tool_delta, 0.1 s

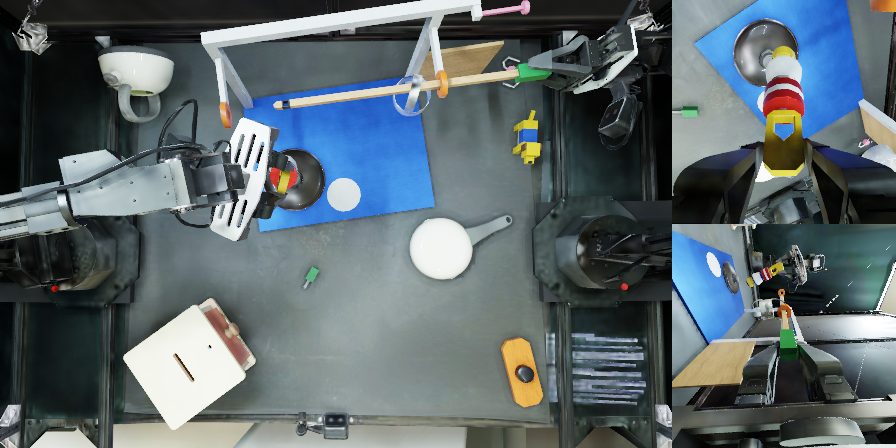R 277 644 269, -99 -1 -15, 0 -100 1, 20. L -82 650 102, 33 93 18, 32 -29 90, 32. Camera 870, -1 100 6, 100 1 0

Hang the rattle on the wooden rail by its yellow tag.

R500500500500500500488 L515511503508495478489
